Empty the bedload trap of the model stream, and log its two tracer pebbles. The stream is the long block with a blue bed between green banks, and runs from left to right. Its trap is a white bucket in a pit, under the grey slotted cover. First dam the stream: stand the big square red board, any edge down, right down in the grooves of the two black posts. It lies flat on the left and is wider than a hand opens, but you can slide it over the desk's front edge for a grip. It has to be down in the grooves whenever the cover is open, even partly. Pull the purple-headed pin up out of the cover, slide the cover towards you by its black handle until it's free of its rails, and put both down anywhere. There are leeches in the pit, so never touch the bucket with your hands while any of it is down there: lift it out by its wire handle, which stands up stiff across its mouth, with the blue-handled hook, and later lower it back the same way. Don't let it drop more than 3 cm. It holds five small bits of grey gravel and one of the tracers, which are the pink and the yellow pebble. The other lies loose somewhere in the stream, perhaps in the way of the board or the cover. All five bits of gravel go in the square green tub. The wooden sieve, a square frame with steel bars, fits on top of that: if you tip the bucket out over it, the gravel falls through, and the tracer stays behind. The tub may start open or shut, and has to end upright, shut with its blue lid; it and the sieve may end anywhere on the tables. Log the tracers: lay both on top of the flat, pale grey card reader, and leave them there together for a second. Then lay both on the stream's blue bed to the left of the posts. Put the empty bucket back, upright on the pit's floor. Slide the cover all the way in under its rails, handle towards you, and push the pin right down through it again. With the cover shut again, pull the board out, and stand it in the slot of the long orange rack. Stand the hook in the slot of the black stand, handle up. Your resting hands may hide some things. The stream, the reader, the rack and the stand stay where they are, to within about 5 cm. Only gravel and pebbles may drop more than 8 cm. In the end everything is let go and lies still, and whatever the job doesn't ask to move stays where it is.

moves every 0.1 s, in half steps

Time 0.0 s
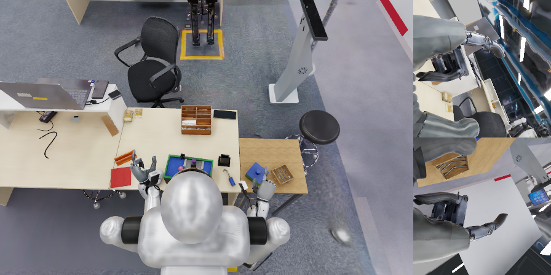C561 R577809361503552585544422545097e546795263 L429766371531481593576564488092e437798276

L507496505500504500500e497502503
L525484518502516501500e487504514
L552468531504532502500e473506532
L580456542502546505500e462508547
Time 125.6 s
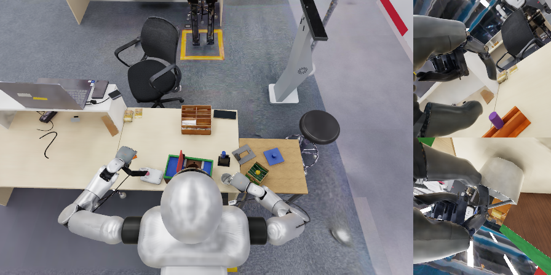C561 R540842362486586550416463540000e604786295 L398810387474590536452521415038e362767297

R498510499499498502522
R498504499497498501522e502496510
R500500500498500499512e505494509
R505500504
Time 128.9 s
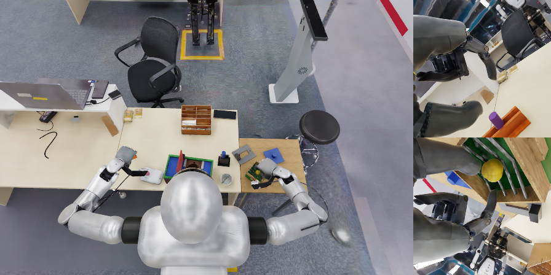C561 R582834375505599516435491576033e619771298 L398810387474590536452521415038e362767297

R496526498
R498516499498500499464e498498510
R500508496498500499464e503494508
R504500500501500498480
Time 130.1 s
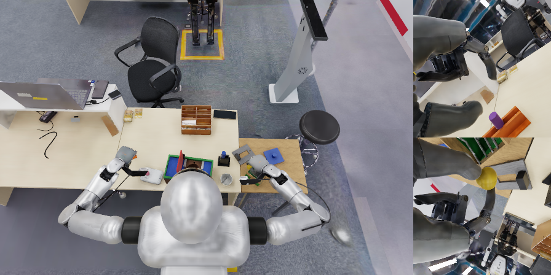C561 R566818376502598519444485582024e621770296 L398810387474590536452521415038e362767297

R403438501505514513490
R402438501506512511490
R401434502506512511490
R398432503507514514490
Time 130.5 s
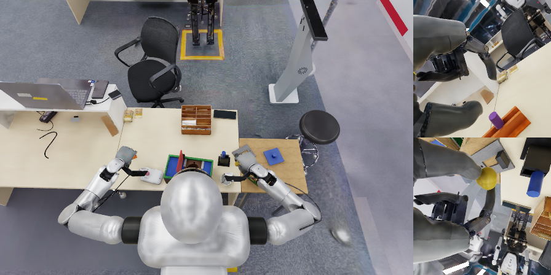C561 R545805376497597523456478587024e613777300 L398810387474590536452521415038e362767297

R397432505508514512490
R396432503508514512490
R434454502504506511490
R472482499501498507490
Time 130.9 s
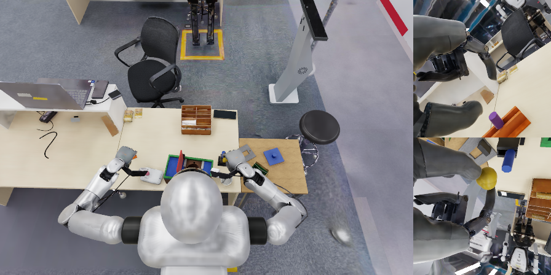C561 R529794377492596527464472589024e602783306 L398810387474590536452521415038e362767297

Re493508497
Re493506495
hold
hold
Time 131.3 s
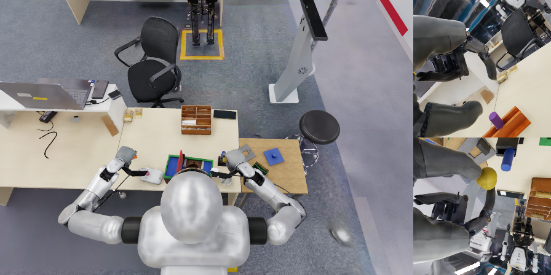C561 R529794377491596527464472589024e600785305 L398810387474590536452521415038e362767297

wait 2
R497504503500502500490e490508498
R484514512499506502490e465522496
R463530519496510505490e432540492
R443544516492512508490e402550485
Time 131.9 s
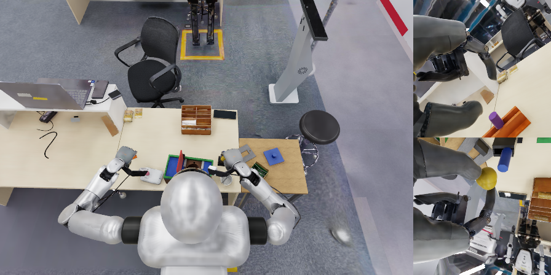C561 R526798381493596527470472591024e592789304 L398810387474590536452521415038e362767297

R428556510486514507490e380550476
R418566499480514506490e367542470
R412564486477512507490e367530464
R416558476476510509490e379518462
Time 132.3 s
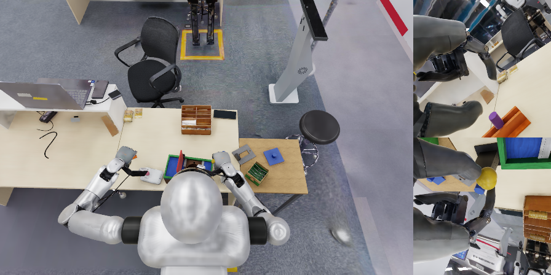C561 R513812381494599515481484597024e568796299 L398810387474590536452521415038e362767297

R429546473479508508490e403506468
R451528478485504504490e437500479
R476510490495500502490e472500490
R493502497
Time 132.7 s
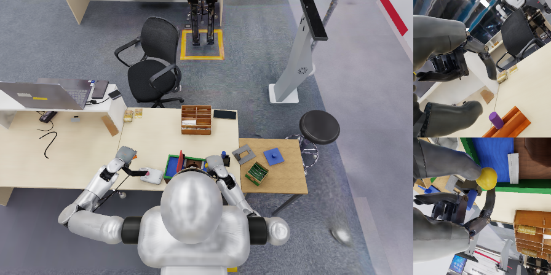C561 R505817378492599508484491598024e557797295 L398810387474590536452521415038e362767297

hold
hold
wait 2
R500506500
R500512500
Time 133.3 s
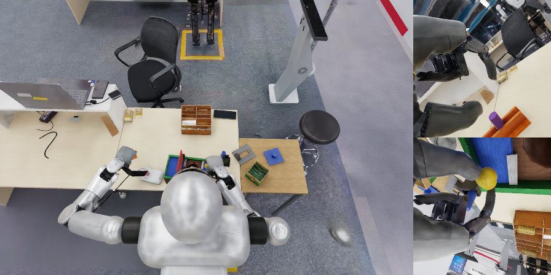C561 R505817378492599508484491598024e557797294 L398810387474590536452521415038e362767297

R500518500
R500518500
R501518498
R501518498
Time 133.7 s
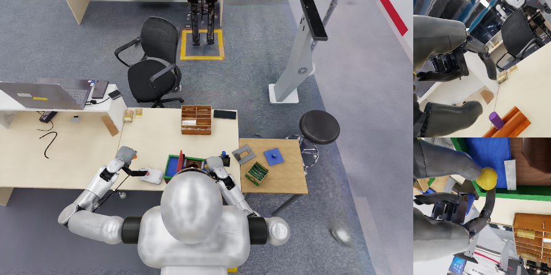C561 R505821378492599508484491598024e557797294 L398810387474590536452521415038e362767297

R501512498498500499521e513500506
R500504500498500499521e510500507
R504502502501500498515
hold
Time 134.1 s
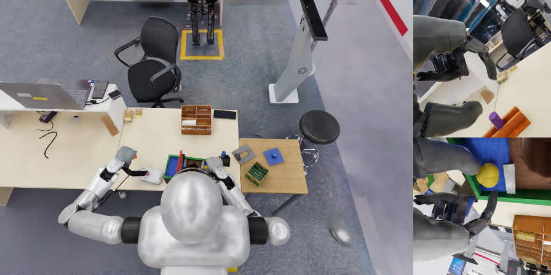C561 R505822378492599507484491598035e558797295 L398810387474590536452521415038e362767297

hold
hold
hold
R509466500504496500500
R516432498508494501500
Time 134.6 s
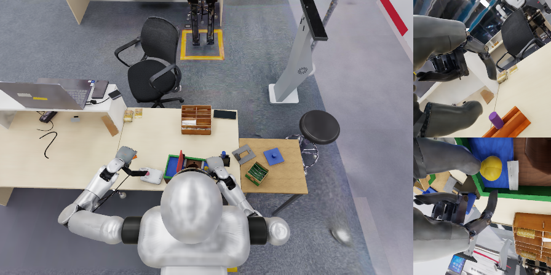C561 R506818377492599509482490598035e561797294 L398810387474590536452521415038e362767297

R538434499519490502492
R556450496528486501492
R569464491529486499489
R572468490529484499491
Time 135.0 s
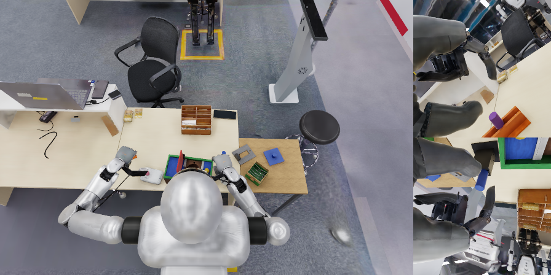C561 R516806377487595527473470592025e572798292 L398810387474590536452521415038e362767297

R546484494516492498500
R521502498
hold
hold
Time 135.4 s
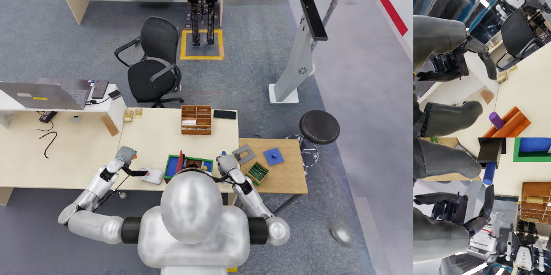C561 R520805376488594531471467590023e578797291 L398810387474590536452521415038e362767297

hold
hold
hold
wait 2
R500504500501496498500e508498501
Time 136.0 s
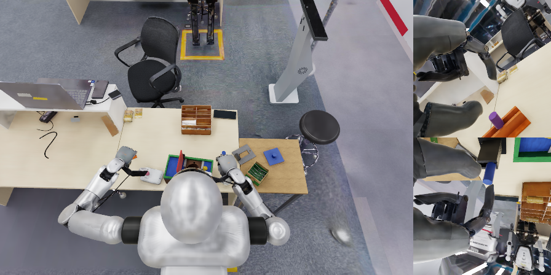C561 R520805376488594531470467590023e579797291 L398810387474590536452521415038e362767297

R503514497502490496500e524494506
R512528497504480495500e547486512
R529544498504474491500e572476516
R554558495504470486500e590464520
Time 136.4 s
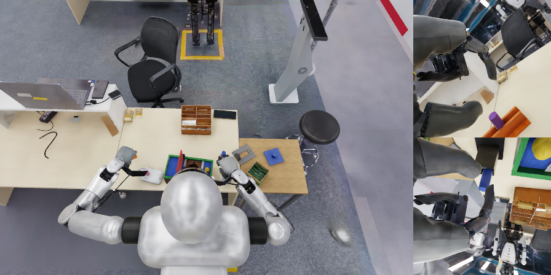C561 R522812374486594531455466583023e589794293 L398810387474590536452521415038e362767297

R581564494503470484500e600452520
R612566494502472481500e606440518
R641558496503474479500e605428513
R667544497501478478500e602418507
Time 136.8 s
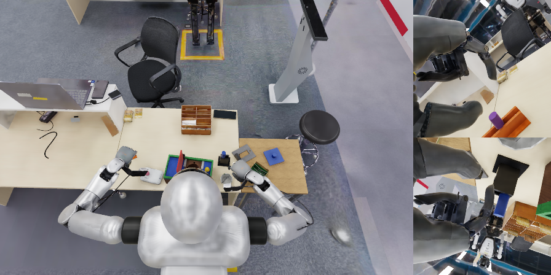C561 R540824372488595529437470572023e607784296 L398810387474590536452521415038e362767297

R682528494502482477500e593412502
R685510492503488477500e581410494
R675494489503492477500e568416490
R653484489504494480500e551426488
